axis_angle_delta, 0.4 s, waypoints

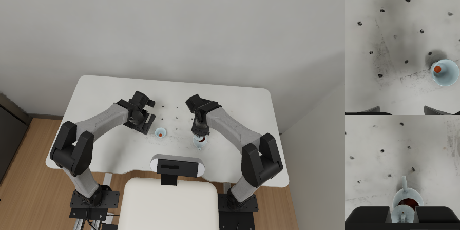R 280 -150 118, 27 -11 -96, -27 -96 4, 5. L 310 139 88, 28 -12 -95, -41 -91 0, 74. Camera -95 -11 954, 50 -1 -87, 2 -100 3

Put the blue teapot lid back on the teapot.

right position: 0.0 -1.2 0.6; rotation: 0.11 -0.83 -0.54 3.0; gripper: 0.0
left position: -0.1 -3.4 -0.1; rotation: -0.31 -0.45 0.84 1.2
